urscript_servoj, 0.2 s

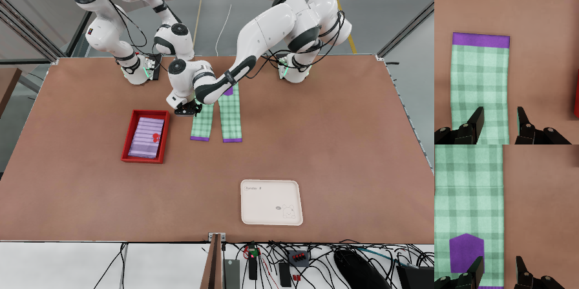R joints 70 -1 1 -155 0 155 71, 130 -141 85, 0 0 -100, 1 -100 0, 46. L joints -45 51 -27 -73 23 119 -72, 349 -135 108, 0 -1 -100, -3 -100 1, 46. Camera 825 23 939, -33 -1 -94, 0 100 -2
servoj([1.2267, -0.0256, 0.0097, -2.7117, 0.0027, 2.7015, 1.2443]) # right
rq_move(124) # right
servoj([-0.7800, 0.8837, -0.4688, -1.2773, 0.4069, 2.0706, -1.2548]) # left
rq_move(124) # left

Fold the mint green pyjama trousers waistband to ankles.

servoj([-0.8065, 0.9735, -0.4429, -1.1566, 0.4144, 2.0325, -1.2608]) # left
